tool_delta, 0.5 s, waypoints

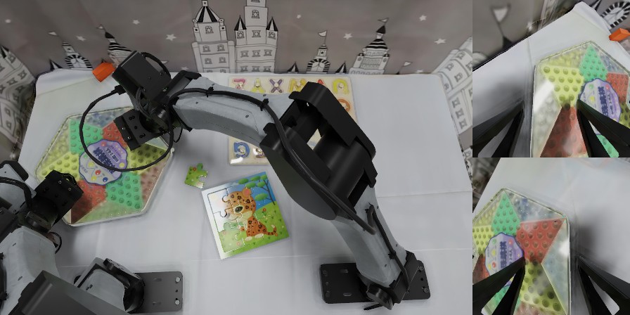R -195 649 308, -51 85 15, 71 32 62, 76. L -353 649 169, -21 77 60, 71 -30 63, 76. Camera 684, 1 94 35, 100 -1 0

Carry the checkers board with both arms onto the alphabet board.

R496500501499499500499 L496504501498500501499
